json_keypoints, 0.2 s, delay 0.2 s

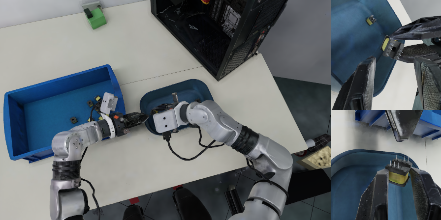R 357 -45 126, 42 65 -63, 83 0 56, 15. L 354 -3 134, 19 -93 -32, -53 -37 76, 33. Camera 118 -9 761, 35 -9 -93, -25 -97 0
{"right": {"points": [306.3, -123.2, 202.0, 342.6, -45.3, 116.4, 371.7, -45.3, 136.1]}, "left": {"points": [331.1, 108.5, 171.9, 339.8, -12.8, 154.0, 367.9, 6.7, 113.7]}}

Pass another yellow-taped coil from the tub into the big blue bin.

{"right": {"points": [306.1, -122.6, 204.0, 349.1, -42.9, 124.7, 365.7, -43.2, 136.0]}, "left": {"points": [330.9, 105.8, 173.5, 338.7, -15.8, 158.0, 367.0, 2.7, 117.3]}}
